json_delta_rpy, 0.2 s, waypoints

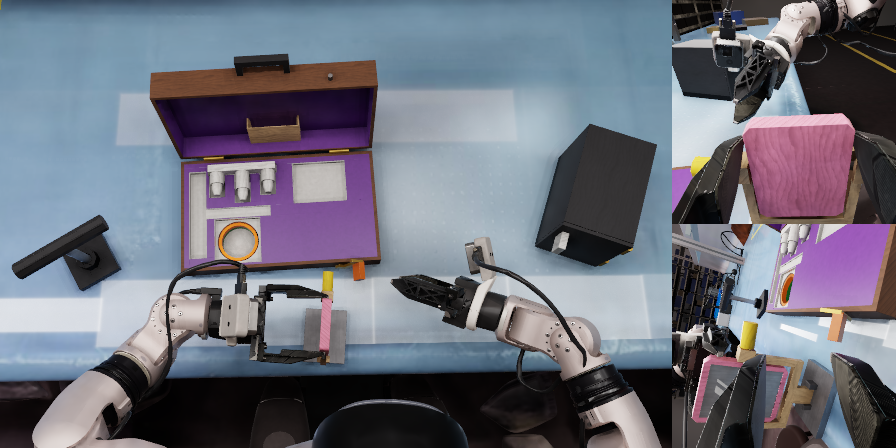R 250 -58 98, 38 89 -27, 24 -37 -90, 36. L 190 58 129, -5 -99 -10, -100 5 0, 66. Camera 98 33 940, 27 0 -96, 0 -100 0

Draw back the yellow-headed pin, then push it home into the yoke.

{"right": {"position": {"x": 1.0, "y": 18.1, "z": 2.1}, "rotation": {"roll": 5.4, "pitch": 4.7, "yaw": 4.7}, "grip": 0.42}, "left": {"position": {"x": -1.9, "y": 0.3, "z": -1.6}, "rotation": {"roll": 0.3, "pitch": 0.2, "yaw": -0.5}, "grip": 0.29}}
